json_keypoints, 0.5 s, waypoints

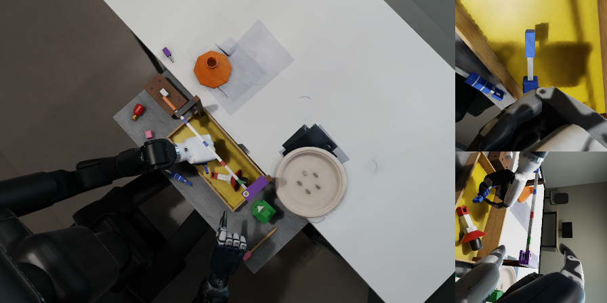R 376 -116 181, 58 77 -26, 26 13 96, 69, tips -19 68 179, -18 153 187, -23 87 125, -40 84 125, -57 84 116. L 424 41 4, -17 -29 -94, 93 -36 -6, 16, tips 21 100 168, 22 143 173, 26 104 118, 46 107 114, 62 108 107. Camera 437 -63 1102, 6 8 -100, 80 -61 0
{"right": {"points": [306.9, -209.5, 212.6, 364.4, -122.2, 138.8, 387.7, -110.8, 223.8], "thumb": [-19.4, 68.3, 178.5], "index": [-18.2, 153.1, 186.7], "middle": [-22.6, 86.9, 125.2], "ring": [-39.7, 83.9, 125.0], "little": [-57.3, 83.7, 116.4]}, "left": {"points": [444.3, 75.0, 117.5, 440.3, 34.2, 3.4, 407.2, 47.1, 5.5], "thumb": [21.4, 99.7, 168.5], "index": [22.4, 142.9, 173.3], "middle": [25.8, 104.4, 118.1], "ring": [46.3, 106.8, 113.8], "little": [61.7, 108.2, 107.3]}}

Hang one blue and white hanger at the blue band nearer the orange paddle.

{"right": {"points": [219.9, -176.2, 207.8, 311.5, -114.7, 151.2, 300.7, -82.2, 203.4], "thumb": [-16.2, 76.8, 178.8], "index": [-17.0, 142.1, 188.5]}, "left": {"points": [436.1, 60.2, 135.4, 379.3, -6.1, 52.5, 364.0, 6.4, 55.4], "thumb": [21.4, 99.6, 168.5]}}
